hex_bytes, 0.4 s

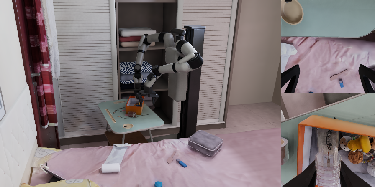R -25 779 2035, -1 100 3, 6 3 -100, 32. L 47 673 1623, -3 100 -4, 93 4 36, 89. Camera 851, 0 34 94, 100 0 0

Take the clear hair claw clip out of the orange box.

6B360356F80980C865FFF80080080080080080002D
